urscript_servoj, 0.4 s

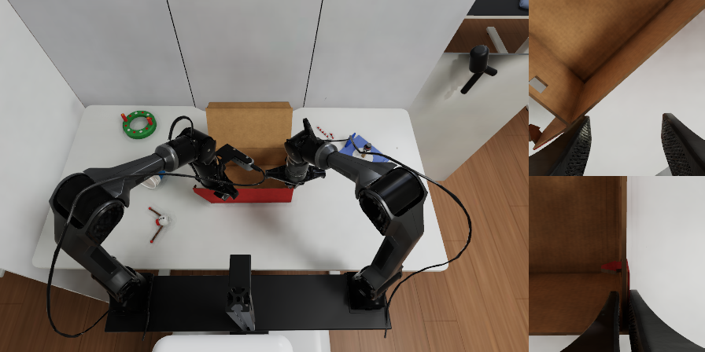R joints 34 103 -65 -4 54 35, 281 -123 97, 4 0 -100, 0 -100 0, 5. L joints -37 98 -65 -7 59 5, 245 88 131, -3 -10 -99, -65 -76 9, 49. Camera -143 -25 933, 48 -2 -88, -1 -100 1
servoj([0.5998, 1.7902, -1.1269, -0.0759, 0.9485, 0.6115]) # right
rq_move(243) # right
servoj([-0.6490, 1.7076, -1.1405, -0.1152, 1.0254, 0.0927]) # left
rq_move(131) # left

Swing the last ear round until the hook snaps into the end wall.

rq_move(255) # right
servoj([-0.6069, 1.6554, -1.1037, 0.0086, 1.0217, -0.8536]) # left
rq_move(86) # left
